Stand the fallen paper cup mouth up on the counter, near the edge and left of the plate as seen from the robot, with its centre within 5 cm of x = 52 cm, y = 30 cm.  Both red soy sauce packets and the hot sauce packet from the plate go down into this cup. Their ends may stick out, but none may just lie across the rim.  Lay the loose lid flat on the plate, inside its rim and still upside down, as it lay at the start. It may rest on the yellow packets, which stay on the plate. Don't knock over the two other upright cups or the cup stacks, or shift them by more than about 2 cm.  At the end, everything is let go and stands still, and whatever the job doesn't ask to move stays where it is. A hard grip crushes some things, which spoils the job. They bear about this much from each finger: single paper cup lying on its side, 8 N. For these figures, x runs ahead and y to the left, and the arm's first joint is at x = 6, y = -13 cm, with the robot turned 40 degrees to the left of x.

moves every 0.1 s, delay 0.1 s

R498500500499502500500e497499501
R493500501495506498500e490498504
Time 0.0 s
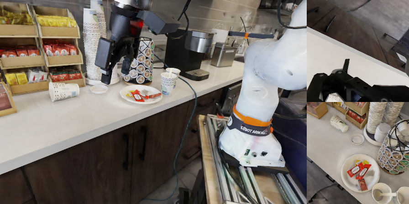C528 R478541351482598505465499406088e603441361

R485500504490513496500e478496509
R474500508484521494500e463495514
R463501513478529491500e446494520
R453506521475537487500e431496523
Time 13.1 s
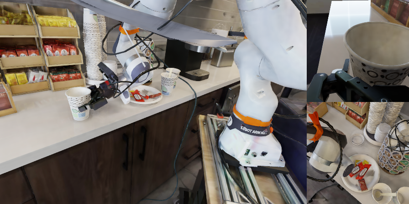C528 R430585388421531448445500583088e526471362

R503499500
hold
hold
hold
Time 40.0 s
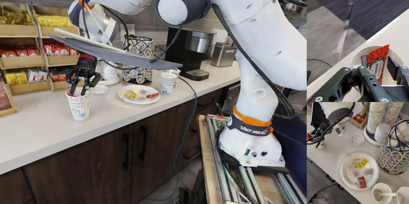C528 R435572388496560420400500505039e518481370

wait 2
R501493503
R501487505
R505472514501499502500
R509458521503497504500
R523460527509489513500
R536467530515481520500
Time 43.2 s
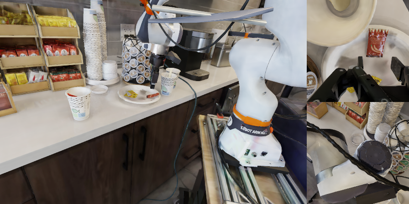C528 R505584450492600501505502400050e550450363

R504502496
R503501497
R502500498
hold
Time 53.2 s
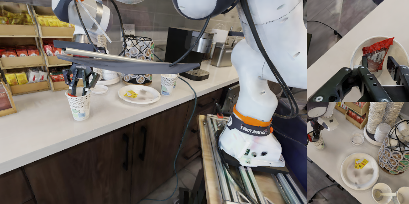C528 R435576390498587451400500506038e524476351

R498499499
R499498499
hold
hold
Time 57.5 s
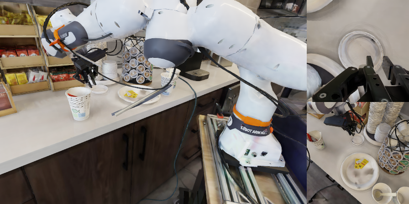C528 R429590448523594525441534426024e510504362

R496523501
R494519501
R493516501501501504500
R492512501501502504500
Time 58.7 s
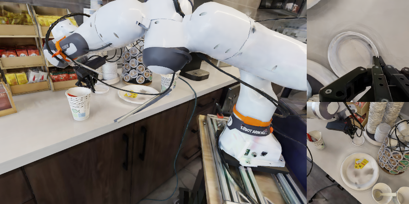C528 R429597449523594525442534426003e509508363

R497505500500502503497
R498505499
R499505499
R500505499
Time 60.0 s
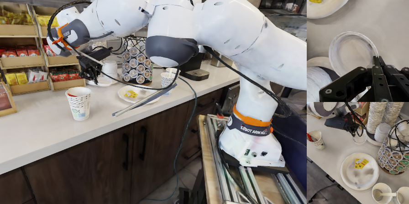C528 R438585450520594527438534429003e513499353

R598493476497497498498
R599494476496497498498
R597495475495497499498
R591495476495497500498
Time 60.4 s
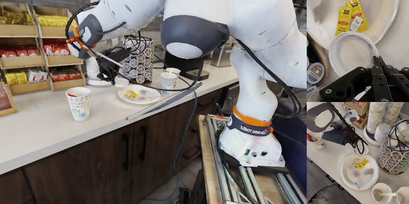C528 R463584447522593529439537430003e521490339

R585497476494497500498
R568506478494497500498
R552515481494497501498
R534517485495497501498
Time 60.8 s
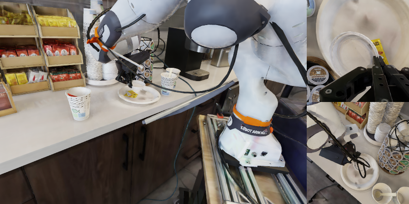C528 R482585444522593528439536430003e528484331

R521517488495497500498
R512510489496497500498
R507504490496496500498
R506500493496497501498
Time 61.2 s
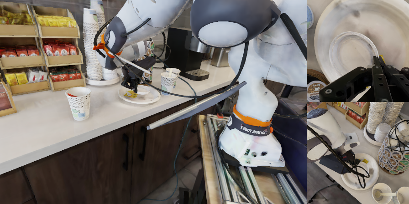C528 R485590443522593528439536430003e529483330

R507498493496497501498
R507498493496497500498
R508498493496497500498
R507498493496497500498
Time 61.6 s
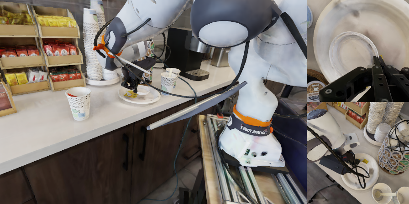C528 R486590442522594528439535429003e529483330

R505498494497498500498
R503497495
R502497497
R501497500
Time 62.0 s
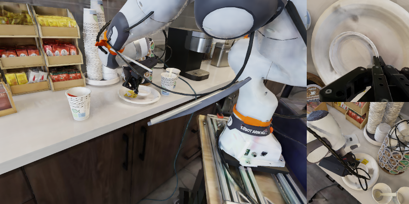C528 R487590441521595525440532427002e530480331

R501498502
R501499503
R501500503
R500500502
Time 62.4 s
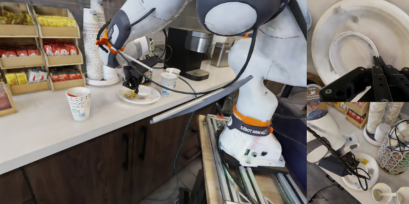C528 R487589440521595525441532426002e531479331

R500500502
R500500502
R500500502
R500500502
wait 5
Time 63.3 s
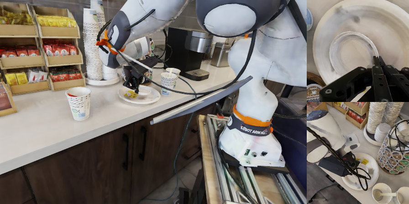C528 R487589441522594525441533427002e531480331

hold
R498500499
R498500499
R498500499
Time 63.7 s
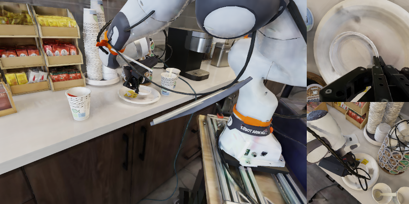C528 R487589441522594526441534427002e531480331

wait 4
R500505500
R500509500
R500513500
R500517500
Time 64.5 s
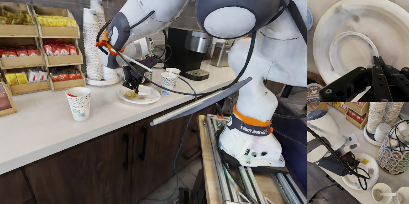C528 R487590441522594526441534427002e530481331

R500517502
R499516504
R499513505499500502514
R498511505499500502511
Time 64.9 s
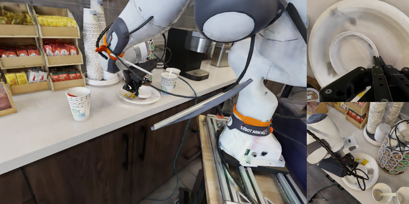C528 R488593440523594526441535427003e530482331

R497508504499500502510
R497506504
R497505503
R497505503
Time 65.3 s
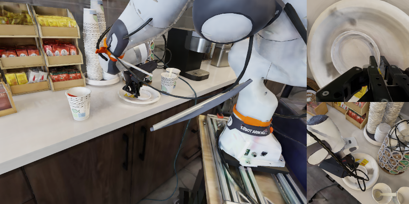C528 R488594440523594526441534427013e529482331

R497505503
R497505503
R498503502
R499502501
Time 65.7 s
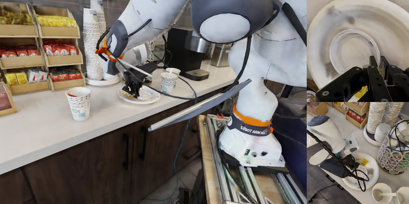C528 R487595441522594526440533428013e529482332

hold
hold
hold
hold
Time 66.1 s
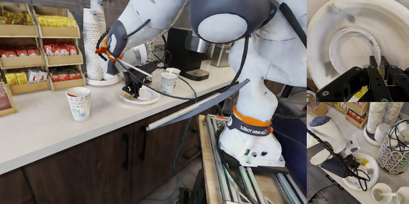C528 R487596441521594525441533427013e528482332

R499494498
R498488497
R497474495
R496461492
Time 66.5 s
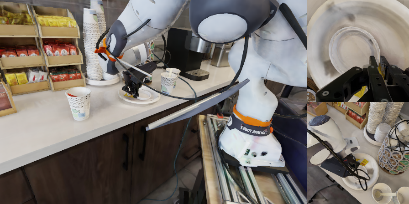C528 R486594442520594526440533427013e529482332

R497449487
R497444481
R499451480498502499540
R501461481497503499540
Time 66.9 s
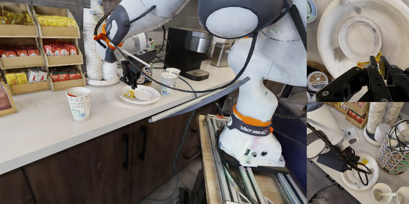C528 R483580441519594528442534426015e533479329

R504476485498503498540
R506487488498504498536
R506493490498504497527
R506494490498504497518
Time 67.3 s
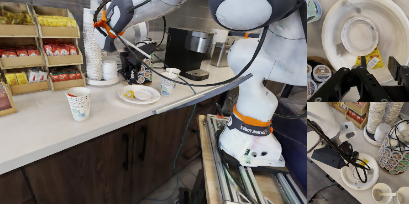C528 R482575439518594527442533425050e536476328

R505494491499504498510
R505494491499503498500
R503494492499503499500
R502496493
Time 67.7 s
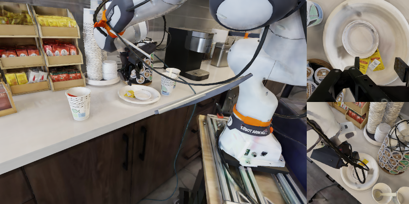C528 R484574438521594526441534427060e536476328

R501498495
R501499498
hold
hold
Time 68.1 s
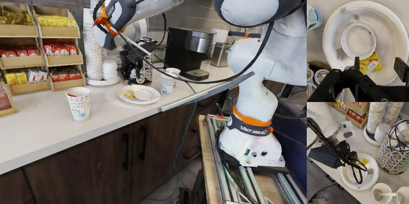C528 R484573437521594525440533427060e537475328

hold
hold
hold
hold
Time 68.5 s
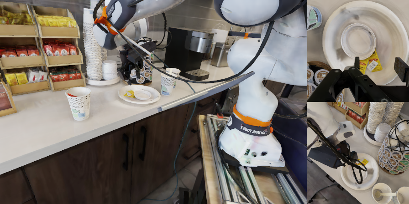C528 R484573437521595525440533427060e537475328

hold
hold
hold
hold
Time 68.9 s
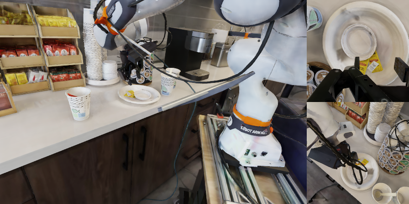C528 R484574437521594525440533427060e537475328

hold
hold
hold
hold
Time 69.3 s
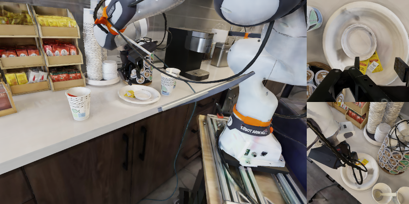C528 R484574437521594525440533427060e537475328

done
